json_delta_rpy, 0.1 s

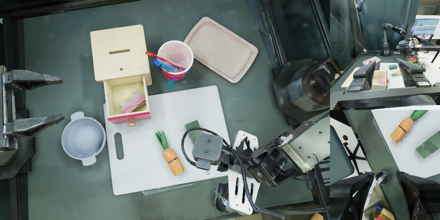R -191 -115 166, -18 35 -92, 84 -43 -33, 38. L 14 171 298, 3 -100 3, -100 -3 7, 63. Camera -124 -1 705, 20 -4 -98, -17 -99 0

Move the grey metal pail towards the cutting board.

{"right": {"position": {"x": -7.8, "y": -2.7, "z": -4.3}, "rotation": {"roll": -2.9, "pitch": -0.1, "yaw": -3.1}, "grip": 0.60}}
